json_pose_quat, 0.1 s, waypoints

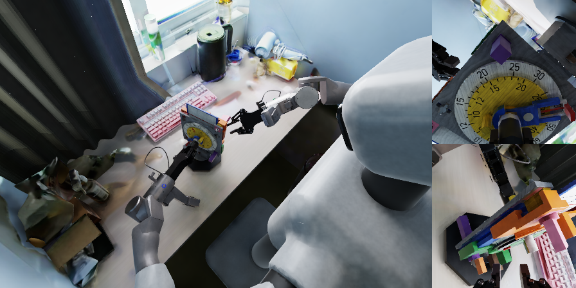R 376 -99 165, 50 73 -47, 80 -17 58, 21. L 427 43 139, 28 -96 -2, 70 22 -68, 25. Camera 91 256 798, 37 -36 -85, -69 -72 0
{"right": {"position": [0.376, -0.099, 0.165], "rotation": [0.067, -0.570, -0.641, -0.510], "gripper": 0.021}, "left": {"position": [0.427, 0.043, 0.139], "rotation": [0.369, 0.191, 0.689, -0.594], "gripper": 0.025}}

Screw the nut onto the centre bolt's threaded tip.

{"right": {"position": [0.377, -0.100, 0.166]}, "left": {"rotation": [0.368, 0.191, 0.690, -0.593], "gripper": 0.037}}
